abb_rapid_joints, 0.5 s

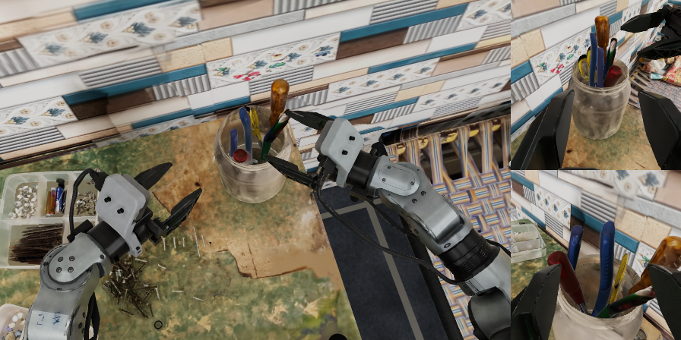R joints -52 -46 26 6 46 12 26, 404 -60 218, 66 74 -13, 75 -65 10, 64. L joints -48 58 -11 -6 -56 35 -35, 363 88 236, 55 -80 -22, -82 -57 1, 49. Camera 129 43 828, 36 -8 -93, -23 -97 0
T_ROB_R: MoveAbsJ [-52.0,-46.4,25.5,6.0,46.2,11.6,25.6], vmax, fine, tool0;
T_ROB_R: g_MoveTo 64.0;
T_ROB_L: MoveAbsJ [-47.9,57.8,-11.5,-5.5,-56.2,35.2,-34.6], vmax, fine, tool0;
T_ROB_L: g_MoveTo 49.0;

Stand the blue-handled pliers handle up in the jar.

T_ROB_R: MoveAbsJ [-31.9,-64.6,5.4,-8.4,60.3,21.0,34.2], vmax, fine, tool0;
T_ROB_R: g_MoveTo 49.6;
T_ROB_L: g_MoveTo 49.9;
